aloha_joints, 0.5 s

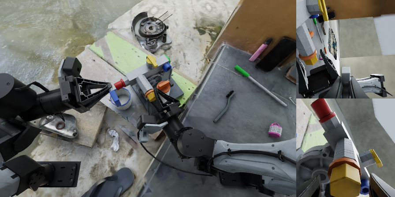R joints 71 100 25 73 42 -64, 228 -20 286, 87 50 -2, 23 -35 91, 55. L joints -27 58 21 35 44 -84, 220 106 375, 33 -94 -3, -7 -5 100, 10. Camera 54 0 692, 39 0 -92, 0 -100 0
[-0.472, 1.007, 0.366, 0.604, 0.760, -1.464, 0.10, 1.247, 1.746, 0.430, 1.281, 0.729, -1.115, 0.56]

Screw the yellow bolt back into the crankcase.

[-0.475, 0.998, 0.381, 0.603, 0.758, -1.458, 0.00, 1.247, 1.746, 0.430, 1.281, 0.728, -1.111, 0.56]
